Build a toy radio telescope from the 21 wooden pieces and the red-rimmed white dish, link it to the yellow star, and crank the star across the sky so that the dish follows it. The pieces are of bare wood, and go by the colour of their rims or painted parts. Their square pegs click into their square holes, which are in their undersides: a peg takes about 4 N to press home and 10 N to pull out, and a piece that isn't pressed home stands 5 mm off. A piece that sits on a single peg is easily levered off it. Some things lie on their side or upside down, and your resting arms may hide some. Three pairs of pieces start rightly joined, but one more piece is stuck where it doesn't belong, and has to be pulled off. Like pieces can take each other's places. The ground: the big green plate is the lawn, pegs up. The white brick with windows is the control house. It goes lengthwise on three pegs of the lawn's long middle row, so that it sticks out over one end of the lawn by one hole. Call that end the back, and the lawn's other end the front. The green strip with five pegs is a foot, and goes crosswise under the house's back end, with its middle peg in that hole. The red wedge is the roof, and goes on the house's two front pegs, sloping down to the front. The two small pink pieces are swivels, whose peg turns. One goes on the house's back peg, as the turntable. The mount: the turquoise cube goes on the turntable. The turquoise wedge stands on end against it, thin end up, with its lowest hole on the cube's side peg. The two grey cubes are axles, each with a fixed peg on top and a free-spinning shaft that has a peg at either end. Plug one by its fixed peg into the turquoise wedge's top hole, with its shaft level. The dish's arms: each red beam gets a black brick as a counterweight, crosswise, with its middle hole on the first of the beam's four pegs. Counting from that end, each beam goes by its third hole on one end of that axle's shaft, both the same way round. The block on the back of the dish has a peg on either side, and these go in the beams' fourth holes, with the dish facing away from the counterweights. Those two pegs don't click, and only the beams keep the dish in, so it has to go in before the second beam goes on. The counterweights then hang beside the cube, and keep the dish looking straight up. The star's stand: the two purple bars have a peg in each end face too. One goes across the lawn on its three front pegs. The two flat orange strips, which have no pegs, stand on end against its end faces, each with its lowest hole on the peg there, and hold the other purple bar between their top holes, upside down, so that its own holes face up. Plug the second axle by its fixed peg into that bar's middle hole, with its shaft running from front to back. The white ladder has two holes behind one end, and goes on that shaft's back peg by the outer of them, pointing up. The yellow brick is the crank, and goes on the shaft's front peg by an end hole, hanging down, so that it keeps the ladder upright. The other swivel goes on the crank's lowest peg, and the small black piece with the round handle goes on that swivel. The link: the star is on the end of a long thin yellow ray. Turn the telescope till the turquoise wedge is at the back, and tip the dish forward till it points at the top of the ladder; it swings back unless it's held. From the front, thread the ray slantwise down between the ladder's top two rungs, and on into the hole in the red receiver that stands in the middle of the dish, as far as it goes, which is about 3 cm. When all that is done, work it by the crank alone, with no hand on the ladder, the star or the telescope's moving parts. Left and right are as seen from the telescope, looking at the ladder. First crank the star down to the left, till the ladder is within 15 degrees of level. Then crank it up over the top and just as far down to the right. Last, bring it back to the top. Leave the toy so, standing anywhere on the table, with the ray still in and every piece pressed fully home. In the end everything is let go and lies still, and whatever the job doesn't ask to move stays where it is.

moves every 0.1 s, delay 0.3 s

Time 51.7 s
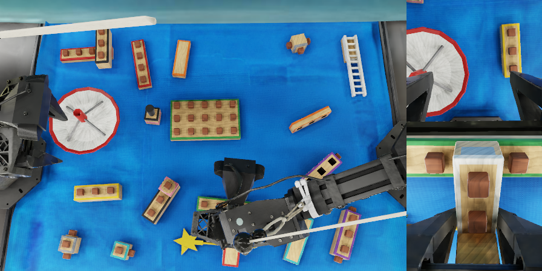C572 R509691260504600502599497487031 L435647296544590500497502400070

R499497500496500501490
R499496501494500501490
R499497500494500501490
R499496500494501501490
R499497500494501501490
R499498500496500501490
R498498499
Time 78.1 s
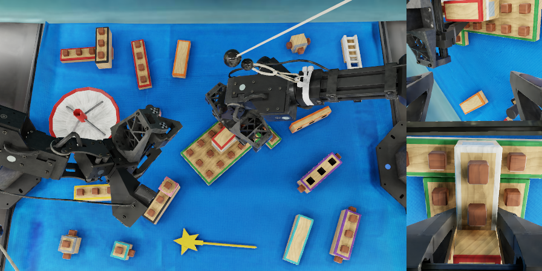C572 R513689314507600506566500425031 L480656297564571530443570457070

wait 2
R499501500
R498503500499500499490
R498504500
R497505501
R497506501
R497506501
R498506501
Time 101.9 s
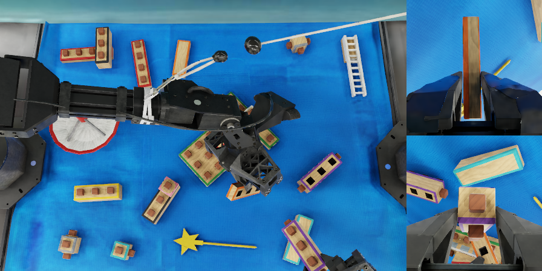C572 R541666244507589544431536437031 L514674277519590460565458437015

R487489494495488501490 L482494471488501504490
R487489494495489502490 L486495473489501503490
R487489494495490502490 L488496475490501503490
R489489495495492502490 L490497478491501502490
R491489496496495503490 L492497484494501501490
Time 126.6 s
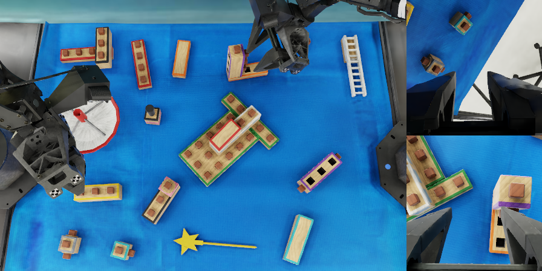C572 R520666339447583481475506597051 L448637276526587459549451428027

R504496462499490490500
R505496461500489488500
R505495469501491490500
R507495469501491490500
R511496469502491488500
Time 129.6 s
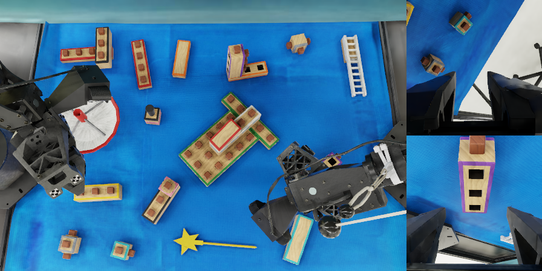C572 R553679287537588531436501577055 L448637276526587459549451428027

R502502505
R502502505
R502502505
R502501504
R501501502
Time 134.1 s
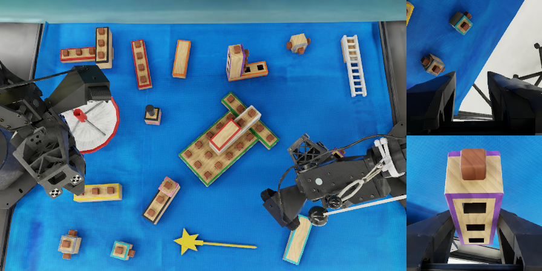C572 R559681293536588531437498578031 L448637276526587459549451428027

R489480493480503511490
R489486492479503509490
R486491492478503508490
R485494492478503508490
R481495494478504510490
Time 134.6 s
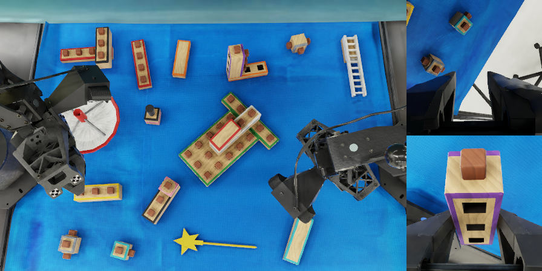C572 R557671290523597507439509578031 L448637276526587459549451428027

R479494495478504511490
R477492498480504513490
R475491500481505514490
R473490504482506515490
R472490507483506516490
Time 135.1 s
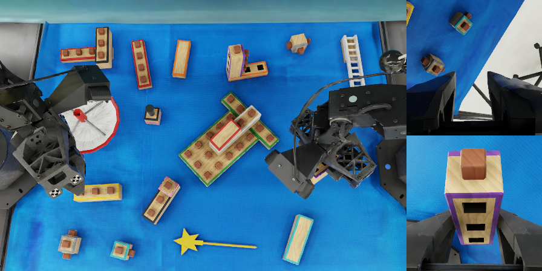C572 R551671289512597478439524576031 L448637276526587459549451428027

R470488511485507518490
R469486514487508519490
R469484519489509520490
R469483522490509521490
R470482527492510522490
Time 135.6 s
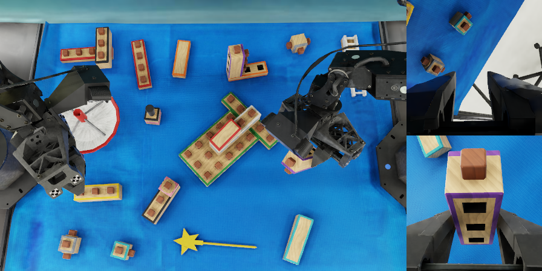C572 R541668293487589457439527574031 L448637276526587459549451428027

R472481530494510521490
R474481534496511521490
R476480536497512521490
R482484526498509515490
R485484528500509514490
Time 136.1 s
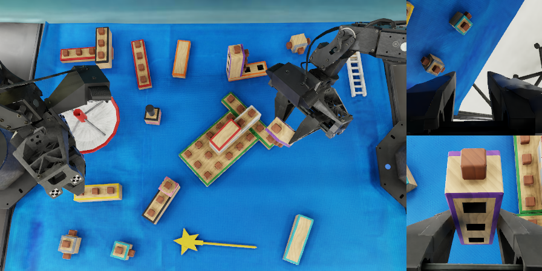C572 R531662304457576452441517579031 L448637276526587459549451428027

R485483531501509515490
R488485529500509513490
R490484533501510513490
R490482536503511515490
R491484533502510513490
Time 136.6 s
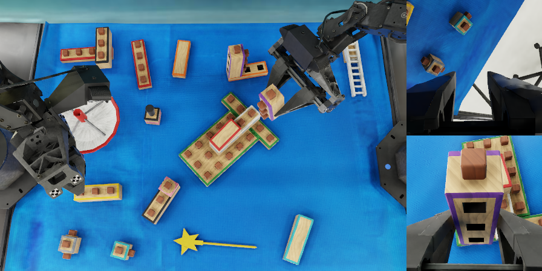C572 R526657318435565460451504587031 L448637276526587459549451428027

R494485536503511512490
R496485538503511513490
R496485536503511512490
R499491539502512510490
R500494542503513510490
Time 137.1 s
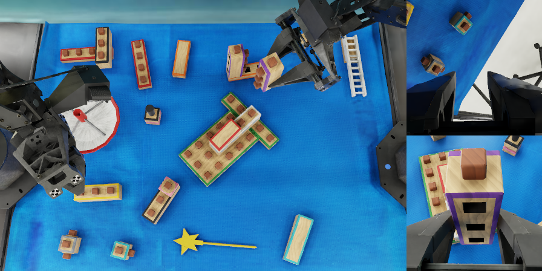C572 R524653331422555472461492592031 L448637276526587459549451428027

R501496540502512509490
R503506537500511506490
R503515534497510503490
R502513526497508502490
R502517519496506501490
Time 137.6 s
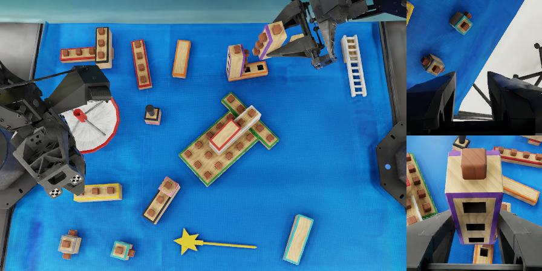C572 R525653346413547487478485596031 L448637276526587459549451428027

R500521515495505500490
R500524511494504499490
R500523507494503498490
R500520504494502499490
R500519502495501499490
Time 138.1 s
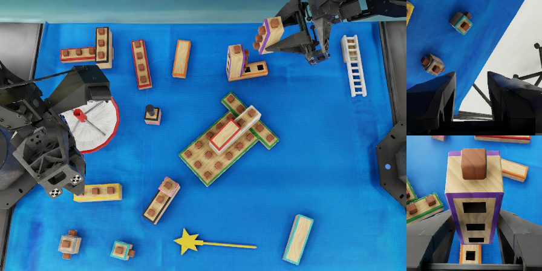C572 R527664353413548490485493599031 L448637276526587459549451428027

R500516502496501499490
R500513502497501500490
R500510502497502500490
R500505503
R500503503
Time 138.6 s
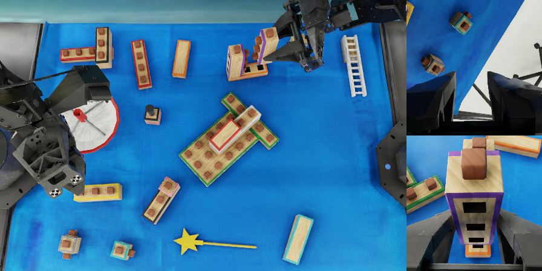C572 R527675353415551486485502599031 L448637276526587459549451428027

R500503503
R500504503
R500505503
R499505503
R500504503
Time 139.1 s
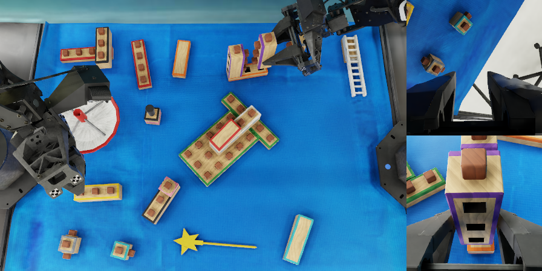C572 R527679353416552486486504599031 L448637276526587459549451428027

R499500503
R499497503
R500496502
R500496502
R499496503
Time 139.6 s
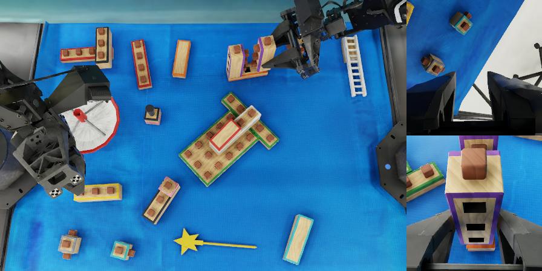C572 R527681353416552486486504599031 L448637276526587459549451428027

R500497502
R500497501
R500497501
R499497501
R499498500
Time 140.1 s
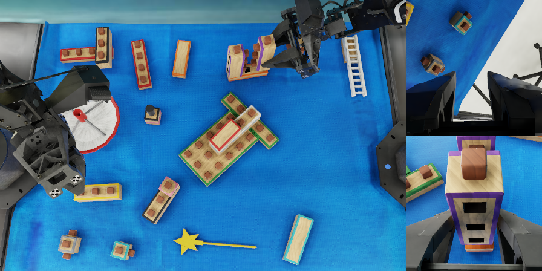C572 R527681353415551487487504599031 L448637276526587459549451428027

R499498500
R499498500
R499498500
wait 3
R499501500502499501490
R499503500503498501490
R500504500
R500505500
R500507500
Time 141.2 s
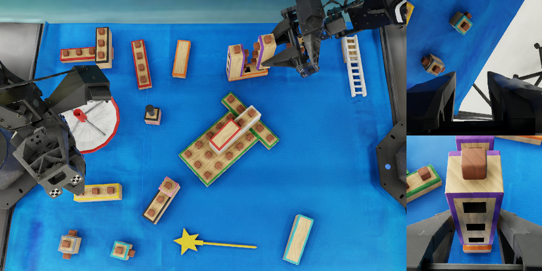C572 R527680354414550487486500599031 L448637276526587459549451428027

R500508499
R501508499
R501507499
R500507500
R500508499
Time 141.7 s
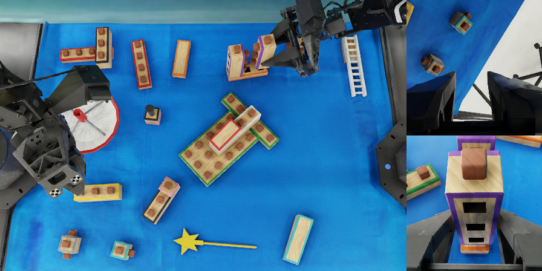C572 R527680354414550487485499599031 L448637276526587459549451428027

R501508499
R501507499
R501508499
R500509499
R500508499
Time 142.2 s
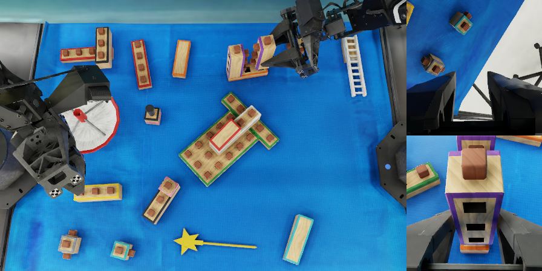C572 R527681354414550487485499599031 L448637276526587459549451428027

R501507499
R501506499
R501506499
R500504499
R500502499
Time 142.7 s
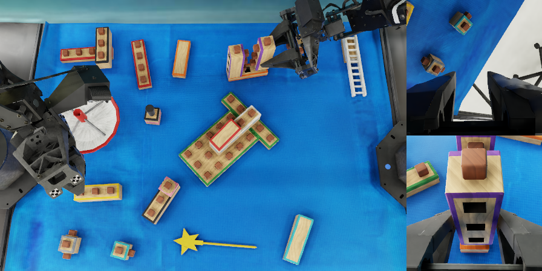C572 R527682354414550487485500599031 L448637276526587459549451428027

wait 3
R500502500
R500504500
R501506499499499499490
R502507498
R502505499
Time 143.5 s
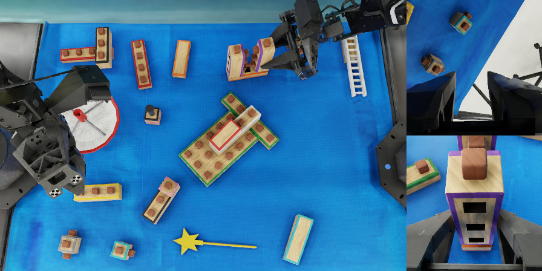C572 R527684354415550487485501599031 L448637276526587459549451428027

R503508498500498497490
R503510497500497496490
R503509497500498497490
R503510497500498497490
R504511497500498496490
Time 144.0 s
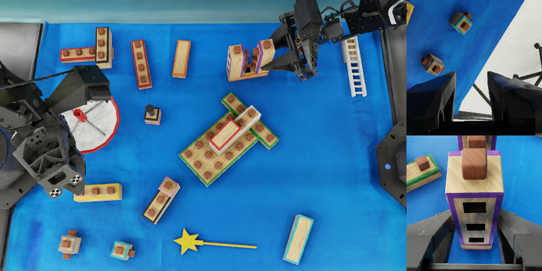C572 R527685353415551485484501599031 L448637276526587459549451428027

R504511497500498496490
R500500500500500500490
hold
hold
hold
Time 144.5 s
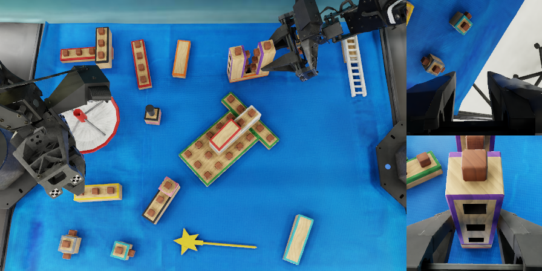C572 R528685353415551484483501598031 L448637276526587459549451428027

L508509510504503498500
L516516519508506496500
L516517520507505496500
L516520523508505496500
L516523527510507496500
L516524529510507496500
L515525530511507497528
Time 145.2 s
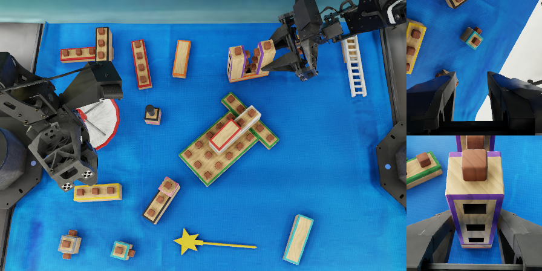C572 R528685353415551485483501599031 L453641281529589464541454421027

L513526532511508497528
L511525530511508497516
L510525532511508498500
L508526533511509499500
L507525531510510499500
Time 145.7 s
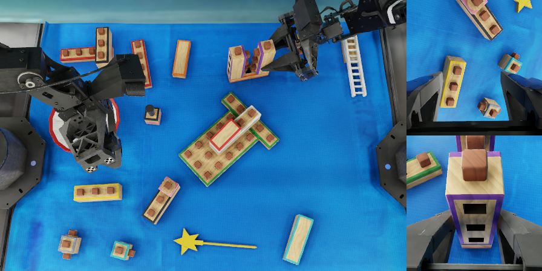C572 R528685353415551485483501599031 L459651294530592475526466410054

L504526532510510499500
L503527533511511499500
L502525531510509500500
L500525531510510501500
L498526531510511501500
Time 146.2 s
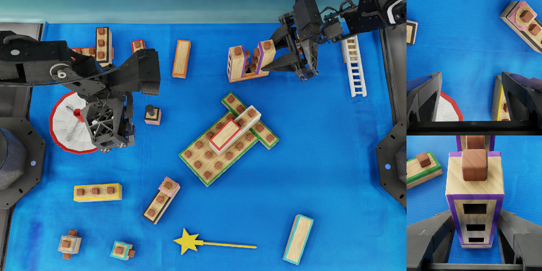C572 R528685353415551485483501599031 L463663309529595486507483402054

L497523527509509501500
L498521523507508501500
L498519518506507501500
L497517515504505501500
L497514512504504501500
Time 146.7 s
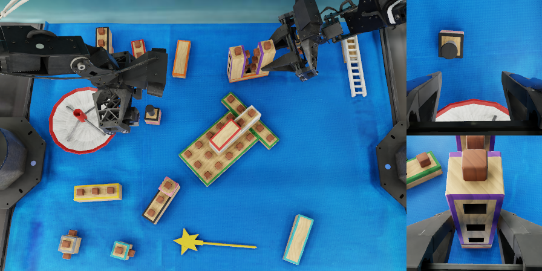C572 R528685353415551485483501599031 L463672319527596494493495400054

L497510507502502501500
L499509504
L499509502
L500509501
L500510501
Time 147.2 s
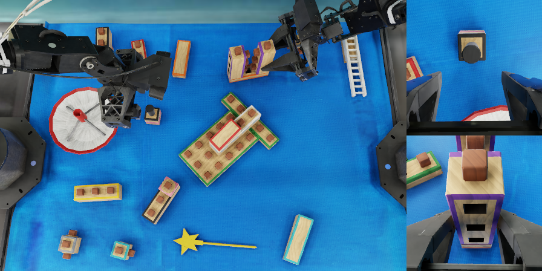C572 R528685353415551485483501599031 L463677324526597496487500401054

L500509500
L500509500500500500500
L499506499
L499503499
L499501499
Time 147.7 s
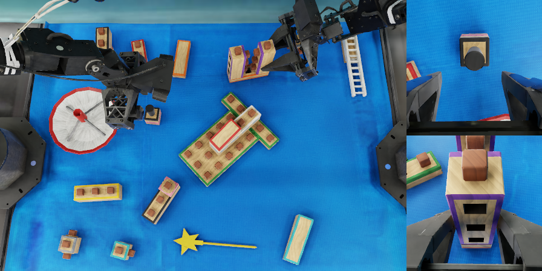C572 R528685353415551485483501599031 L464681324526597497487500401054

L498501499
L498501499
hold
hold
hold
hold
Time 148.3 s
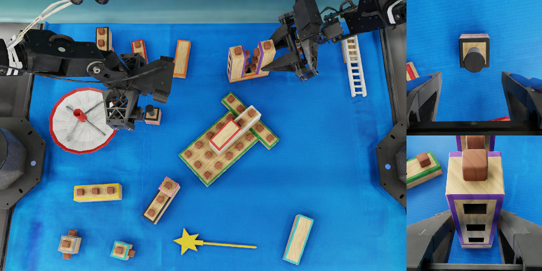C572 R528685353415551485483501599031 L463682324525597497487500401054

L501505499
L502509498
L503515498
L503518497
L503518496
L503516497
L502511497
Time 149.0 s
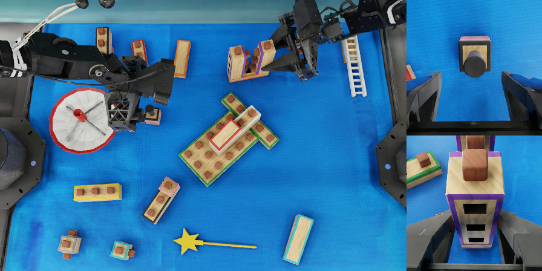C572 R528685353415551485483501599031 L464686324526597497487500401054

L502509498
L502509498
L502508498
L502508499
L502508499
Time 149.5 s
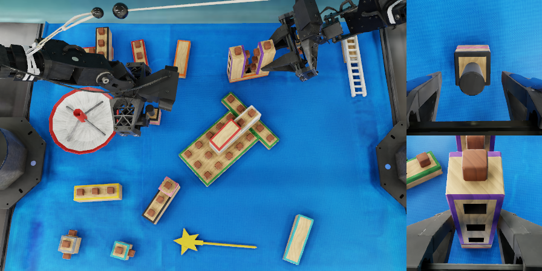C572 R528685353415551485483501599031 L465690324526597497487500401054

L501507498
L502506498
L501505498
L501504499
L500503499
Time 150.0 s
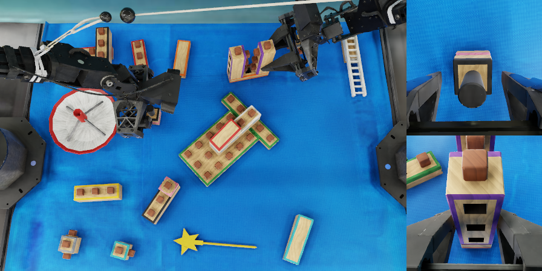C572 R528685353415551485483501599031 L466693323526597497487500401054

L500502499
L500502499500500500460
L500501499501500500460
L500501499500500501460
L500501498500500501470
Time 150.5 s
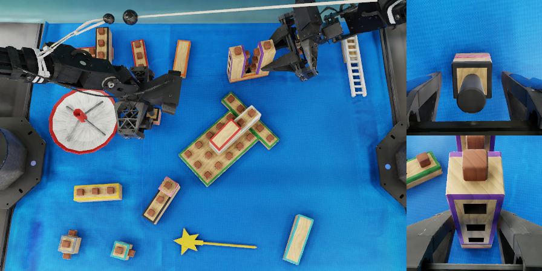C572 R528685353415551485483501599031 L466694323526597497487500401036

L499500500500499500470
L500500500500499500470
hold
hold
hold
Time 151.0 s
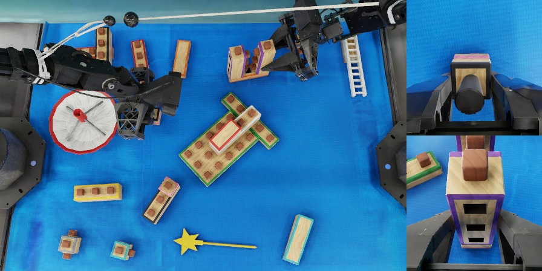C572 R528685353415551485483501599031 L466694323526597497487501401030

hold
L499496500
L499491500
L500480498
L502469497
L501466486501500498490
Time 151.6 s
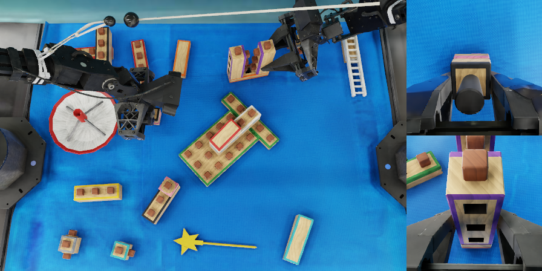C572 R528685353415551485483501599031 L465694323524597497488499401030

L500467476501500498490
L497472470501500499490
L491479466
L486484466500499500490
L485486467
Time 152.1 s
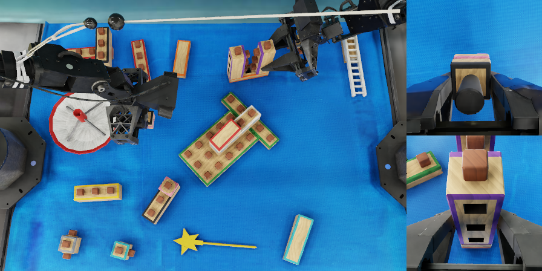C572 R528685353415551485483501599031 L463684315523597497489499401030

L483488467501499500490
L480488468501498499490
L479490469
L476491471501498499490
L474492472
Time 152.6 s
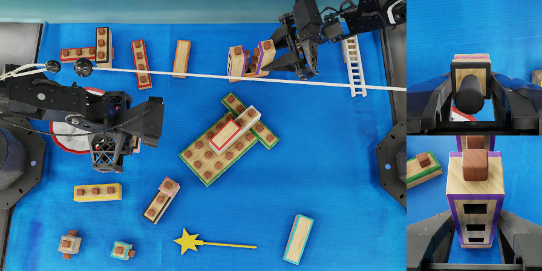C572 R528685353415551485483501599031 L456679300521598497493499400030

L473493473501498499490
L471495476501498498490
L469497478502497498490
L473498482502498498490
L476500486501499498490
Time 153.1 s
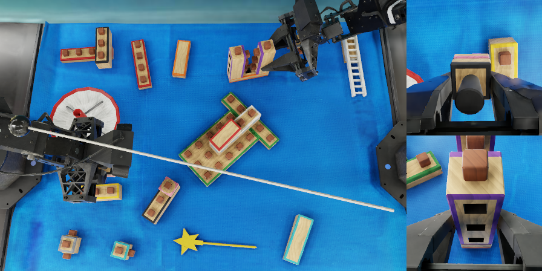C572 R528685353415551485483501599031 L442676286522598500500500400030

L479503491501499497490
L483504494501498497490
L486503495
L491503497500500498490
L496505499
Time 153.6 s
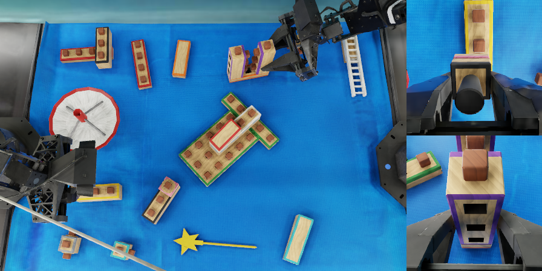C572 R528685353415551485483501599031 L432676281525597502504501400030

L500507500
L501508500
L501509500
L500510500
L501509500
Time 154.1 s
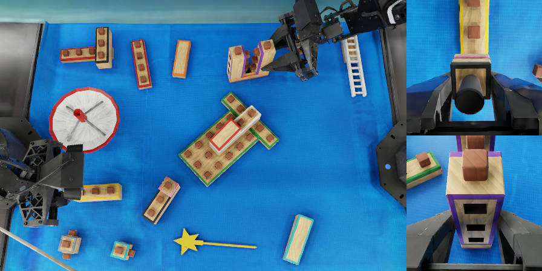C572 R528685353415551485483501599031 L430678280527596501505500400030

L501506500
L501504500
L501503501
L501502501
hold
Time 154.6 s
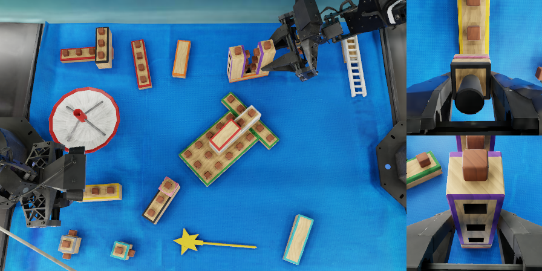C572 R528685353415551485483501599031 L430681280527596501504500400030

hold
hold
hold
hold
hold
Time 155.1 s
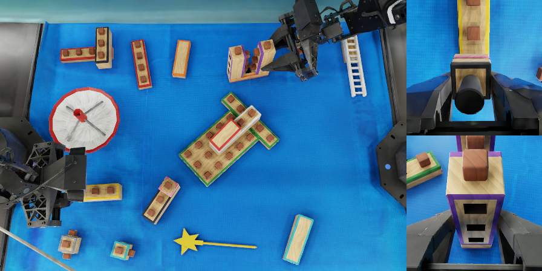C572 R528685353415551485483501599031 L430681280527596501504500400030

L500501498
L500502497499500500490
L500502498
L499503499
L499505500
L499505500
L498504500
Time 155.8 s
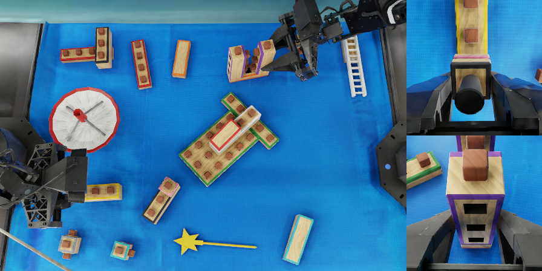C572 R528685353415551485483501599031 L430681279527596501504500400030

L498503500
L498503500
L498503501
L498503501
L498503501
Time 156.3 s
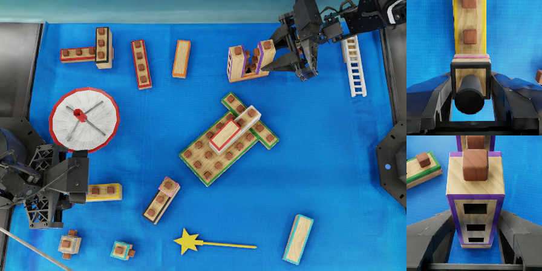C572 R528685353415551485483501599031 L430683279527596501503500400030

L498504501
L498504501
L498504501
L498504501
L497504501
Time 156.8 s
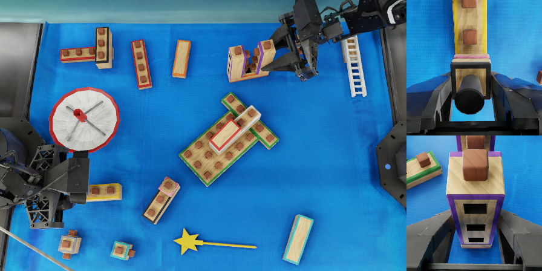C572 R528685353415551485483501599031 L430683279528596500503500400030

L497504501
L497504501
L497504501
L496504501
L496504501
L496504501
L496504501
L496500502
L496495502
L495489502
L497482501499499501490
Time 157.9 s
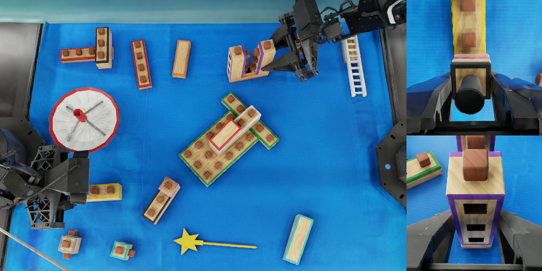C572 R528685353415551485483501599031 L431683279528596500503499400030

L500487499
L502496499
L504499498
L503502499
L502504499
